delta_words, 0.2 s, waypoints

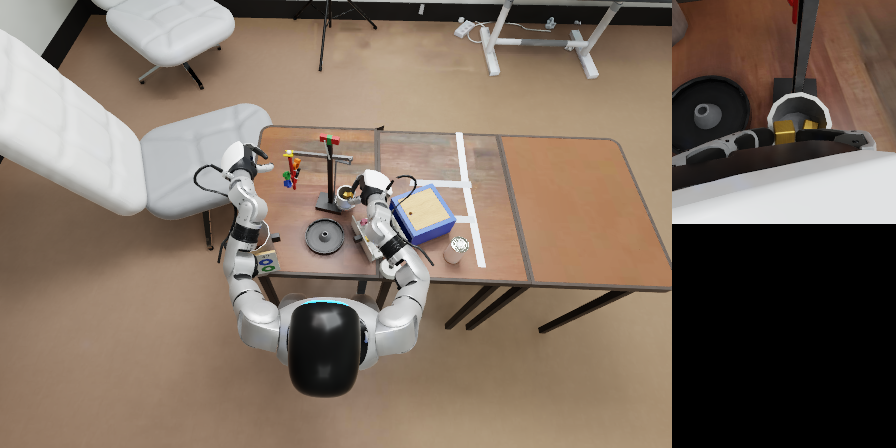R 50 966 639, -66 74 16, 24 0 97, 17, tips -19 120 167, -20 148 171, -20 111 95, -39 113 88, -57 125 83. L -192 839 675, 62 64 45, -55 -5 83, 21, tips 5 118 168, 5 151 171, 13 112 98, 34 115 95, 53 125 92. Camera 1067, 0 87 49, 100 0 0

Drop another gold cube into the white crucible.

R right 1 up 4 away 4 tipaway 1 tipright 1 close 17t500500500i500501500l500500500 L right 0 tipaway 0 open 5t500500500i500500500
